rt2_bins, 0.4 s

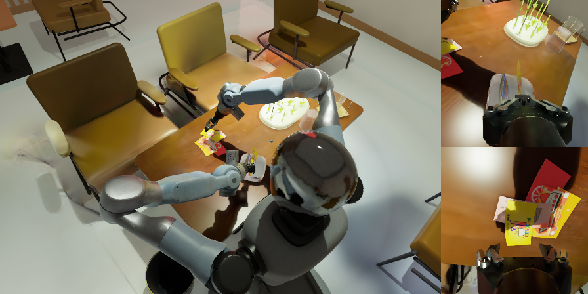R 670 -183 55, 37 20 -91, -33 94 8, 76. L 340 -181 113, 27 -71 -65, -74 -59 33, 1. Camera -105 327 1098, 49 -36 -79, -59 -81 1

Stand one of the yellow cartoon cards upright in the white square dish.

0 128 130 103 128 128 128 68 128 129 97 128 128 128 255
